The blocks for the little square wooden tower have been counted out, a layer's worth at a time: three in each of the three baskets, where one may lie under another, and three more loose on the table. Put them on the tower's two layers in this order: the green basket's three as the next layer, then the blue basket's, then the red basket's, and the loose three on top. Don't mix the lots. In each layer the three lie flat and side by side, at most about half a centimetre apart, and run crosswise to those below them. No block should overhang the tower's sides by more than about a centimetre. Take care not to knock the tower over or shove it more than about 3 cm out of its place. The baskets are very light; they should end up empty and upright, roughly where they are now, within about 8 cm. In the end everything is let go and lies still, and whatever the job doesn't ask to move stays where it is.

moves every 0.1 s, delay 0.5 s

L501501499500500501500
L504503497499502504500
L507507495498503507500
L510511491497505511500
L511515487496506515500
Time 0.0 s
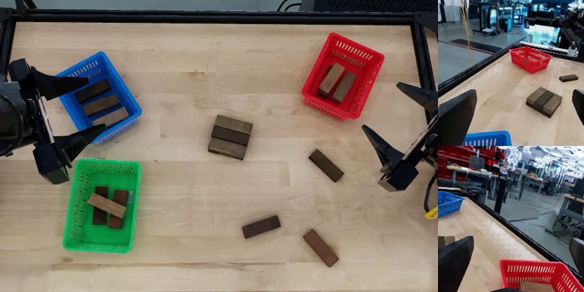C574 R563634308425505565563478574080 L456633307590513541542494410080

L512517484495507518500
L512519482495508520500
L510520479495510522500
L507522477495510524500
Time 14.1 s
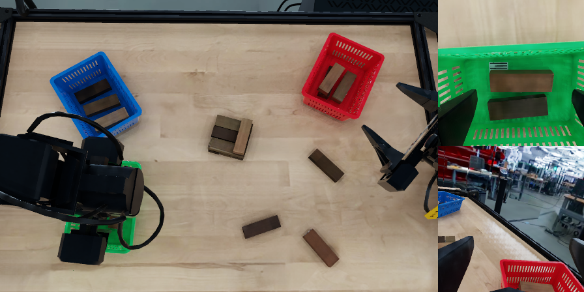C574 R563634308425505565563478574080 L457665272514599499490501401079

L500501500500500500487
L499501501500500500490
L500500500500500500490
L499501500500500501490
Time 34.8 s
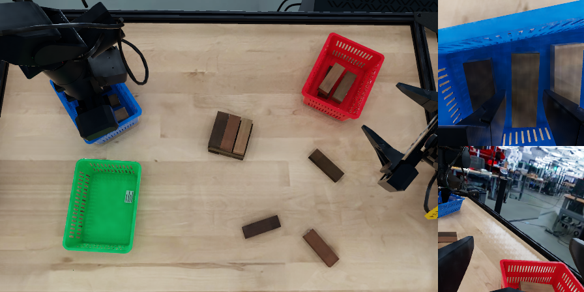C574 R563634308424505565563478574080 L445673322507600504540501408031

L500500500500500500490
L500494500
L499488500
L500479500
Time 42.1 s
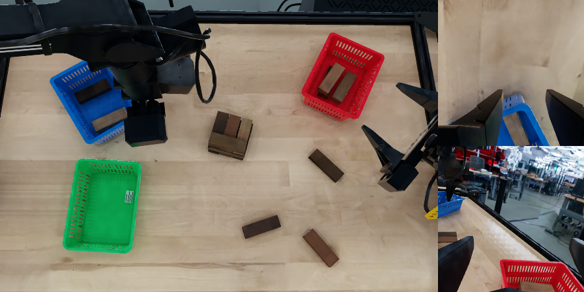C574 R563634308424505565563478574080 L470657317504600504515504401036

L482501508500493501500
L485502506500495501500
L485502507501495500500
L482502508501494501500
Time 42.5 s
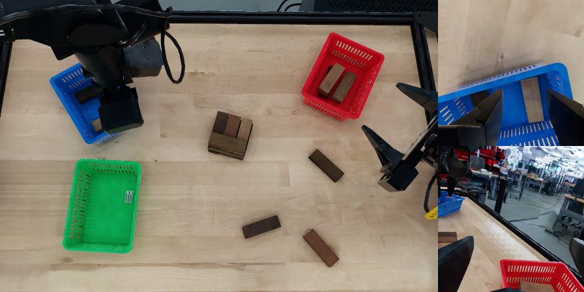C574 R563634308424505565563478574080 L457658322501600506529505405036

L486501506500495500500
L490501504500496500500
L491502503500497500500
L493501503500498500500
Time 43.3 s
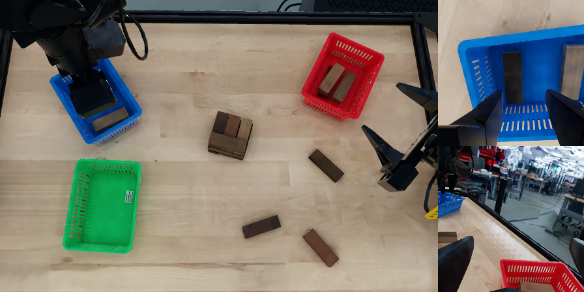C574 R563634308424505565563478574080 L443659328498600507545507411036

L495500502500498500500
L496500501
hold
hold
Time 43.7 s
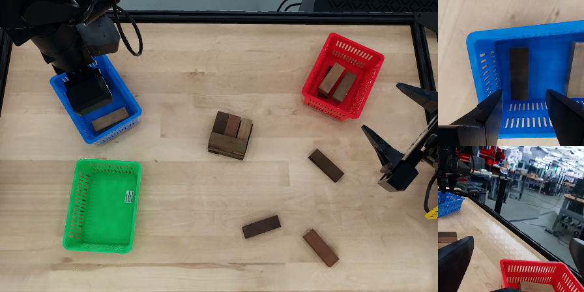C574 R563634308424505565563478574080 L441659329498600507547507412036

hold
hold
L501512500501500500494
L501524500500500500494
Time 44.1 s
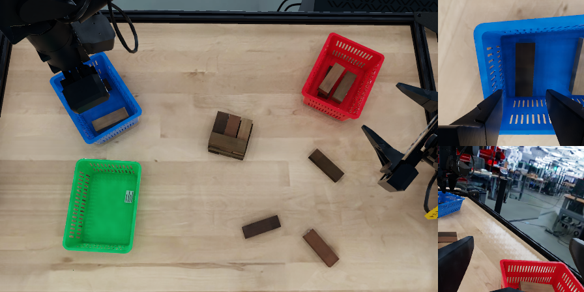C574 R563634308424505565563478574080 L439659330498600507549507413036

L501530500
L501530501
L501524501
L500518500
L500508500500500500481
L499503499500500501481
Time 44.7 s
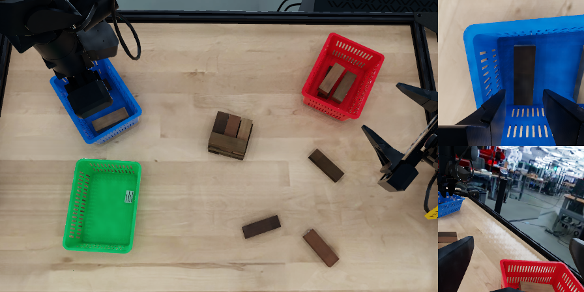C574 R563634308424505565563478574080 L440665330498600508549508413031

L499500499500500500488
L500501500500500500490
L500500500499500500490
L500500500499499500490
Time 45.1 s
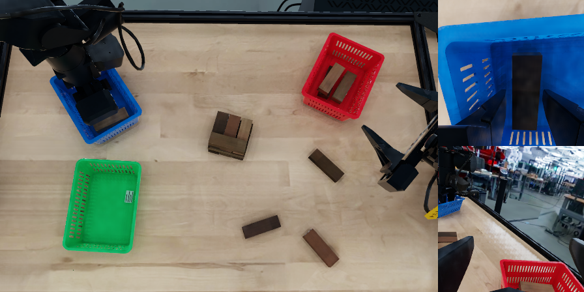C574 R563634308424505565563478574080 L440673330498600508549508413027

L500494500
L500488500
L501479500
L501474500
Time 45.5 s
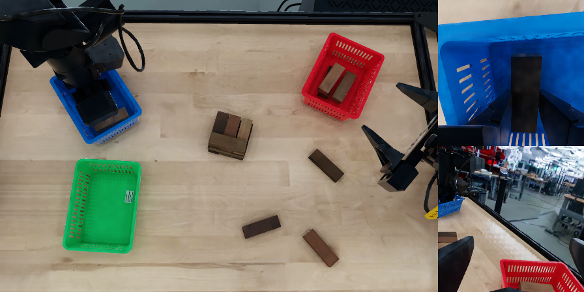C574 R563634308424505565563478574080 L440674330497600508549508413022

L501471500
L500472499
L509475497500504500490
L518478494501507500490
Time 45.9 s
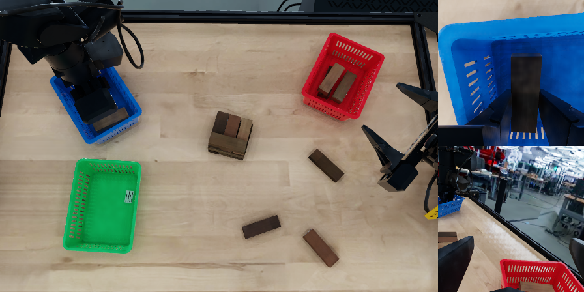C574 R563634308424505565563478574080 L439671330497600507550508413022

L529487492501509500490
L534495490500511500490
L534499490500511500490
L534499490500511499490
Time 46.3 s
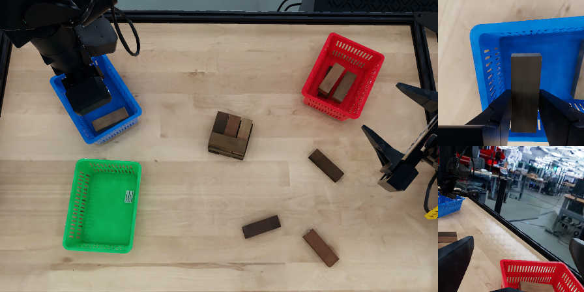C574 R563634308424505565563478574080 L440660330497600507549508413022

L535499490500511500490
L534498490500512500490
L534499489500512500490
L535500489500512499490
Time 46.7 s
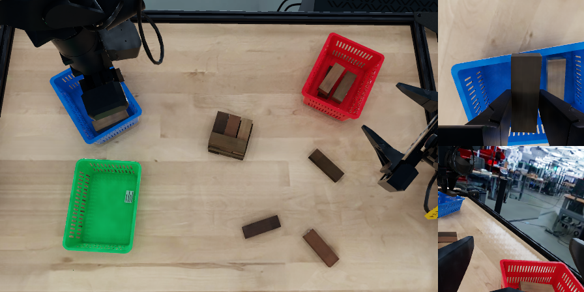C574 R563634308424505565563478574080 L450656327498600508539508408022

L534500490500511500490
L534500490500511500490
L534501490500511500490
L534502490501512499490
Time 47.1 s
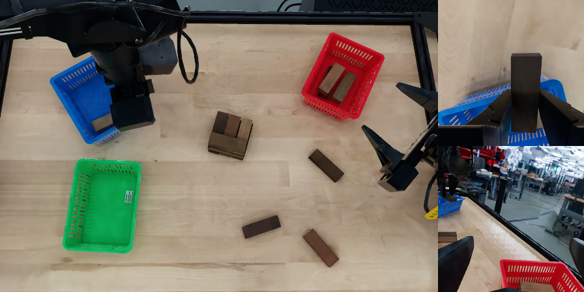C574 R563634308424505565563478574080 L465655322500600508522508403022

L534503490500512500490
L535503490500512500490
L533503490500511500490
L518502494500506500490
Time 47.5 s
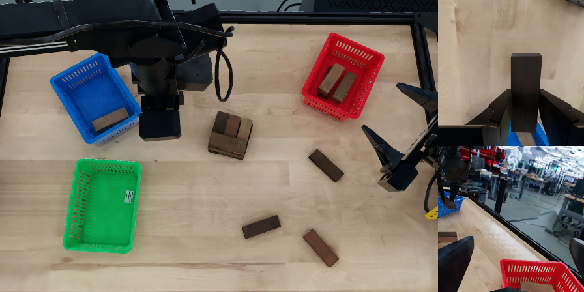C574 R563634308424505565563478574080 L479656318501600508507508401022

L516502495500505499490
L517502496500506500490
L518502495500506500490
L515502495500505500490
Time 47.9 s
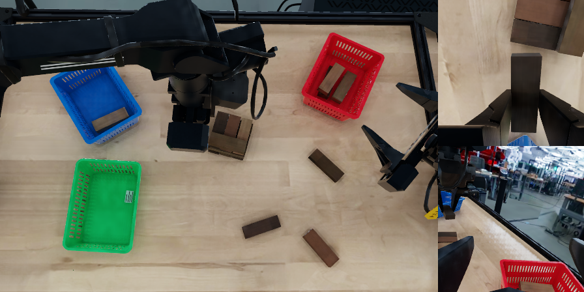C574 R563634308424505565563478574080 L493658314503600508490509401022

L511503497500504500490
L509502498500503499490
L508501497500502499490
L507500498500502499490
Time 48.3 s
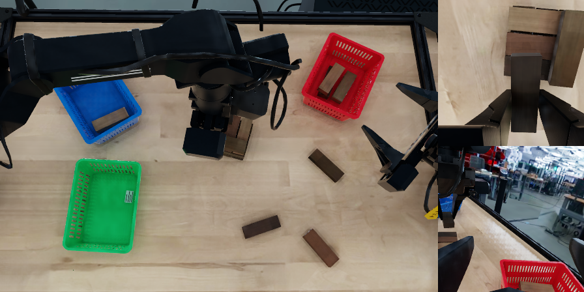C574 R563634308424505565563478574080 L500659312504600508482509402022

L505501498501502499490
L505500498501502498490
L505501498
L505500499500502499490
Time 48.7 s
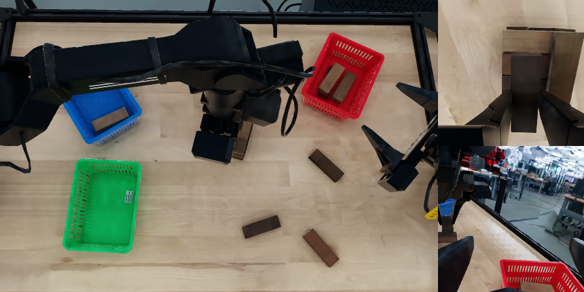C574 R563634308424505565563478574080 L505660311505600508477509403022

L503500500
hold
hold
hold
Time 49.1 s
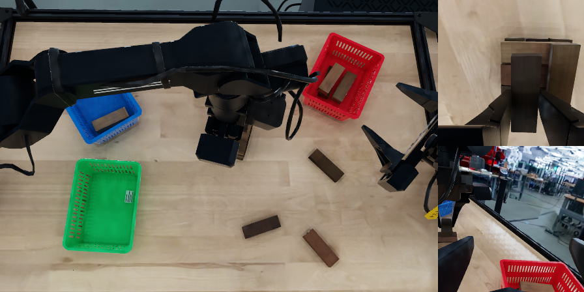C574 R563634308424505565563478574080 L507660310507599509475510404022

hold
hold
L500505499
L499511501500499502490
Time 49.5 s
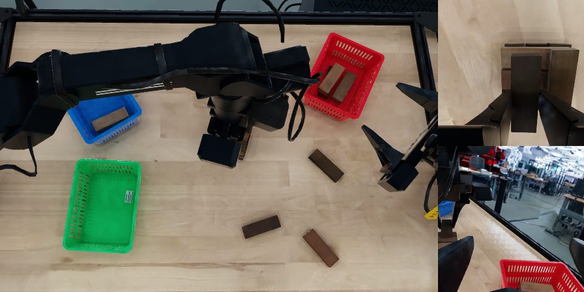C574 R563634308424505565563478574080 L508660310508599509473511404022

L499513500
L500511500499500502490
L500509499
L500507500499500502490
L499504499500500501514
L500501499500500500506
hold
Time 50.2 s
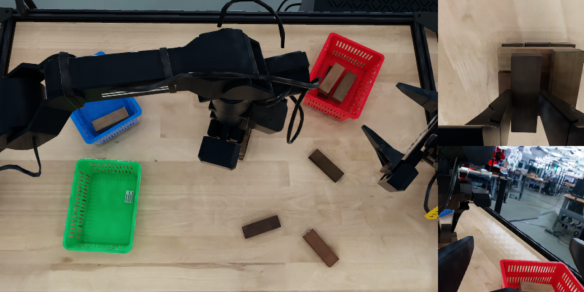C574 R563634308424505565563478574080 L508664310506599508473510404022

hold
hold
hold
hold
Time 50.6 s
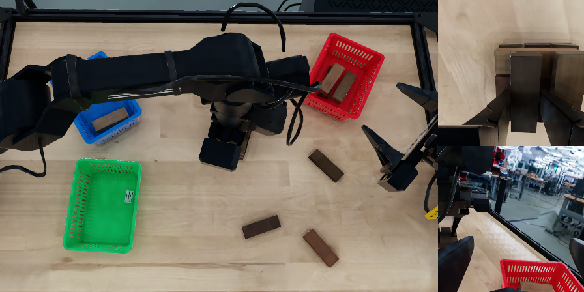C574 R563634308424505565563478574080 L508666310504600508473509404024

L499492501500500499500
L500484500501500498500
L487482501499495498500
L475486502498490500500
L466493504497487500508
L464496504497487498509
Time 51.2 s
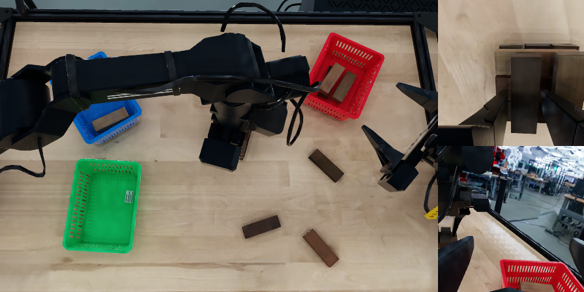C574 R563634308424505565563478574080 L508666310505600508473509404028

L470498502497489497506
L470498502498489498500
L466497502498488498500
L469498503498489498500
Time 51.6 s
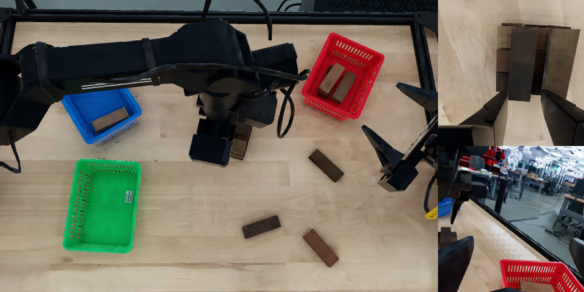C574 R563634308424505565563478574080 L501660310505600507482508402029

L470499504497488497500
L467499503497487497500
L469499503498488498500
L470500503498489498500
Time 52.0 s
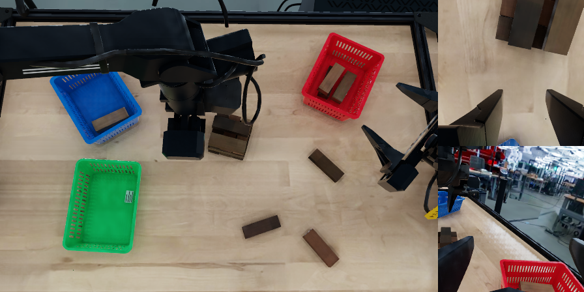C574 R563634308424505565563478574080 L488658311507600505498505400036

L467501503497488497500
L469502503498489497500
L473502502498490498500
L477502502498491498500
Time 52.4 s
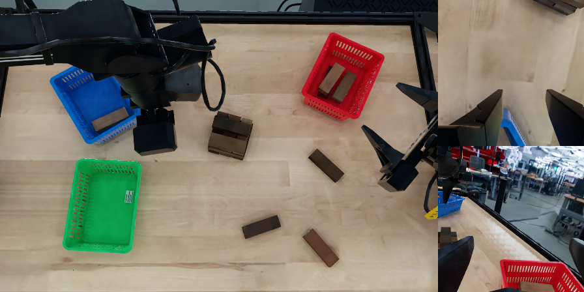C574 R563634308424505565563478574080 L477657312510599503513502401036

L480503502498492499500
L484502502499494499500
L487502501499495499500
L490501500499496499500
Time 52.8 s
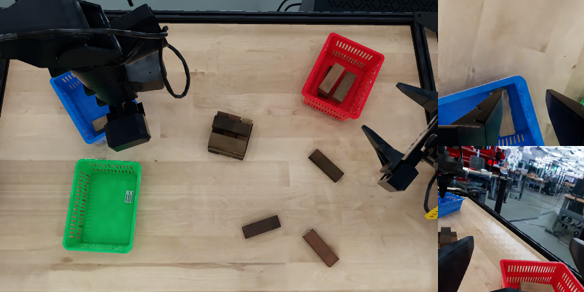C574 R563634308424505565563478574080 L463657314513599502530498405036

L492501501500497499500
L492501501500498500500
L494501501499498500500
L495501500499498499500
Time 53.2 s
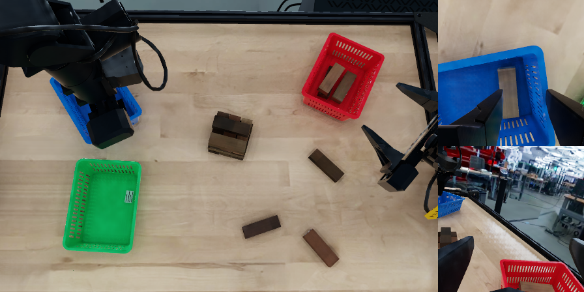C574 R563634308424505565563478574080 L456658314515599502540496408036

L495501500500498499500
L494500500
L495501500500498500500
L498501500
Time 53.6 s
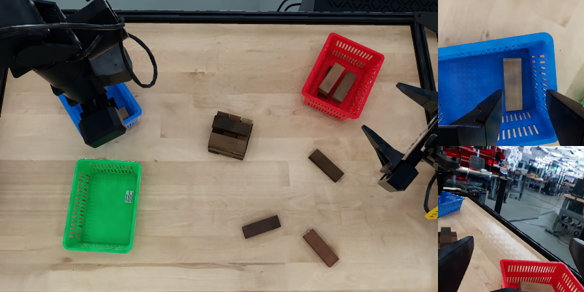C574 R563634308424505565563478574080 L452658315516599502543495410036

L500500500
hold
hold
L499512501500500500494
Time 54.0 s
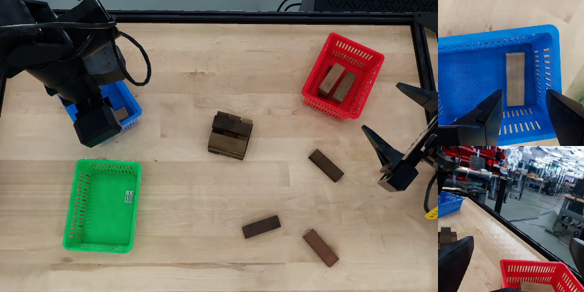C574 R563634308424505565563478574080 L450658315517599502546494411036

L499525501500501500494
L500532500
L500531500
L500524500
L500517500
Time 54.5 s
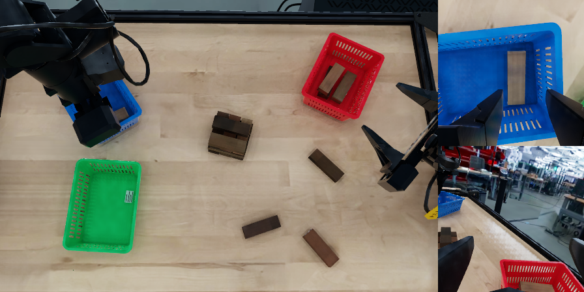C574 R563634308424505565563478574080 L450659315517599502547494412035

L500509500499501501481
L500503500500501500481
L500500500500500500488
L500500500500500500490
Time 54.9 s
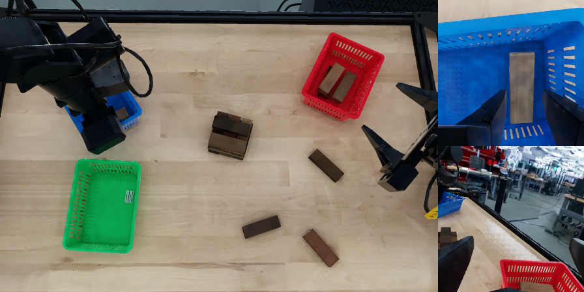C574 R563634308424505565563478574080 L450670315517599502546494411031

L500499501500500500490
L500500500500500500490
L501494500
L500488500
